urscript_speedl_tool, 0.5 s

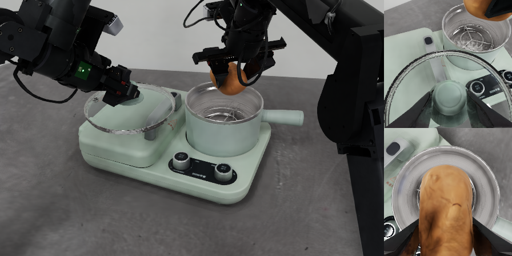R 74 363 663, -13 92 36, 94 0 34, 47. L -111 337 584, 49 65 58, 76 0 -65, 31. Camera 562, 0 58 81, 100 0 0

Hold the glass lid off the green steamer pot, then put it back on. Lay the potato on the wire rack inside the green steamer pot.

speedl(in_tool([-0.013, 0.001, 0.124, -0.01, -0.31, 0.00]), a=5) # right
rq_move(246) # right
speedl(in_tool([0.000, -0.001, 0.000, 0.00, 0.00, 0.00]), a=5) # left
rq_move(255) # left
